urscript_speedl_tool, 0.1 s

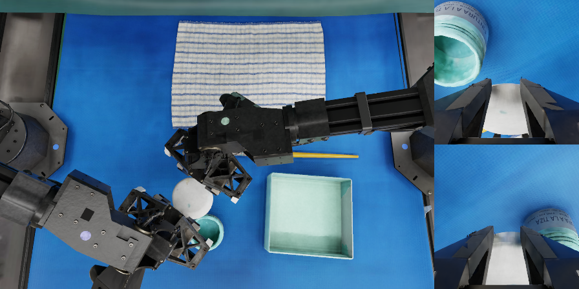R -30 568 61, -8 98 -16, 81 -3 -58, 21. L -81 558 -16, 8 99 12, -81 -1 59, 23. Camera 666, -1 98 22, 100 1 0

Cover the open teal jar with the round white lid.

speedl(in_tool([-0.044, 0.070, 0.010, 0.03, 0.00, 0.00]), a=5) # right
rq_move(168) # right
speedl(in_tool([0.037, -0.074, -0.009, 0.00, 0.00, 0.00]), a=5) # left
rq_move(154) # left
